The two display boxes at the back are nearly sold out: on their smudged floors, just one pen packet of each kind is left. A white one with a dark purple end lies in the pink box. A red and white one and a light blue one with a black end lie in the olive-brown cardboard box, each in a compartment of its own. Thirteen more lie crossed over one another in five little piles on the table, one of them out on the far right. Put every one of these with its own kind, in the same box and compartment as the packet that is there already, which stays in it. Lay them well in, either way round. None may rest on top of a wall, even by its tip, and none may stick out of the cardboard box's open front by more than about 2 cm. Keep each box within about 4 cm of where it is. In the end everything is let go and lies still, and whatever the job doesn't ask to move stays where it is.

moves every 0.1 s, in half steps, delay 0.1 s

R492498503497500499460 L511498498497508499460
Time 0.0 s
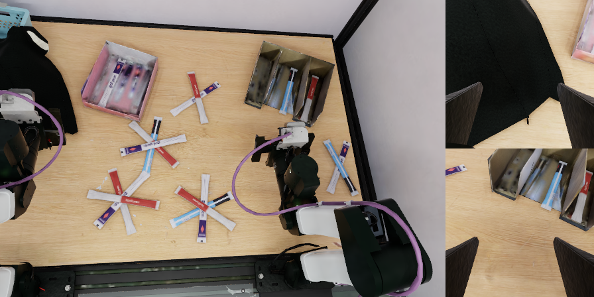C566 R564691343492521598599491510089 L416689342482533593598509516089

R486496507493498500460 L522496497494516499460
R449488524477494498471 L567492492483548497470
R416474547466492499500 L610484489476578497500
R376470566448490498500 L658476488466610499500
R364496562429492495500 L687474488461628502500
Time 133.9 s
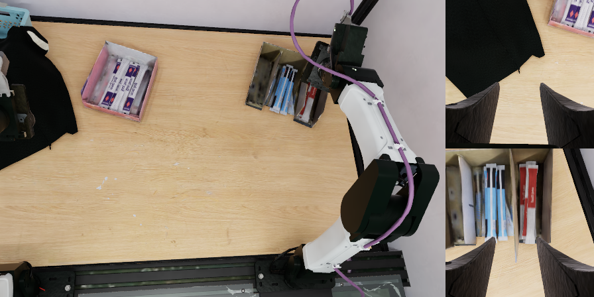C566 R589671376524570568595499468048 L420663330496566575600499506048

hold
R500504500
hold
hold
hold
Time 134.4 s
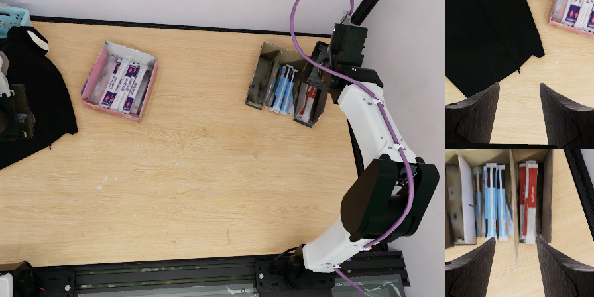C566 R589671376524570567595499467048 L420663330496566575600499506048

hold
hold
hold
hold
hold
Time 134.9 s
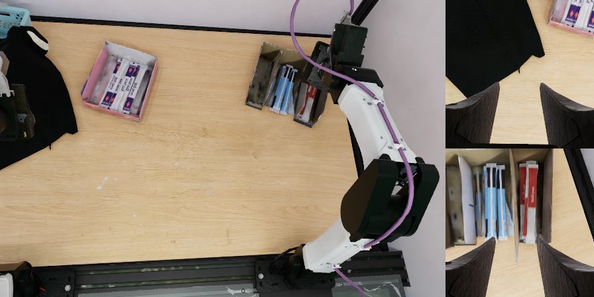C566 R589671376524570567595499467048 L420663330496566575600499506048

done
